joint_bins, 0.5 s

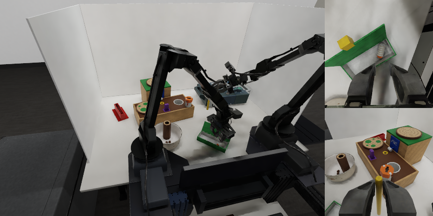R joints 3 -10 55 86 55 -129, 289 -101 233, 31 84 -44, 94 -35 1, 11. L joints -79 14 34 -2 30 1, 71 -69 82, 2 -21 -98, -98 -19 1, 29. Camera -402 323 664, 79 -17 -59, -21 -98 0

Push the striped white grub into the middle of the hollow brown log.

128 128 128 128 128 128 0 125 134 120 129 134 124 103
